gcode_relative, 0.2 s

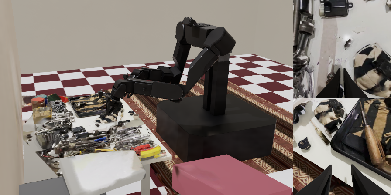R 422 -189 79, 61 36 -70, 50 -86 0, 34. L 600 51 79, 46 4 -89, 6 -100 -1, 5. Camera 994 1746 803, -32 -88 -34, -94 34 0

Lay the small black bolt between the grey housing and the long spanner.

T1 G91 G1 X0.0 Y0.0 Z0.0 A0.0 B0.0 C0.0 S34.0
T2 G91 G1 X0.2 Y-0.4 Z0.8 A0.0 B0.0 C0.0 S6.2
